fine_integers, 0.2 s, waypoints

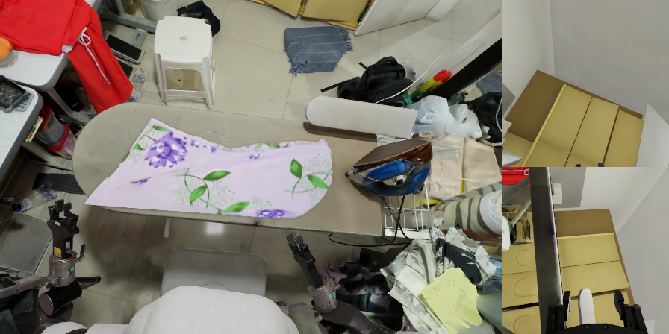R 237 -198 36, 81 54 21, -16 -14 98, 56. L 254 408 83, 84 -2 55, -28 -87 40, 22. Camera 150 20 863, 33 -8 -94, 9 -99 12
23718,-19788,3625,7879,14232,17802,5616,25449,40774,8309,12768,3135,23420,2165

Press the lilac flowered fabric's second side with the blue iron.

23805,-19796,3773,7923,14153,17853,5600,25420,40747,8328,12797,3143,23381,2206
